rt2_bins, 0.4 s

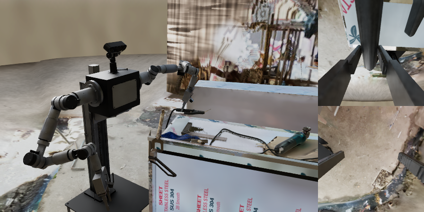R 405 -402 -145, 33 1 -95, 62 -76 21, 92. L 297 484 77, -28 -11 -95, 33 -94 1, 26. Base. Camera 1305 -1206 819, -55 76 -34, 81 59 0

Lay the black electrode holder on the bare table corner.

0 128 128 128 128 128 128 0 124 130 86 130 131 128 255 128 128 128
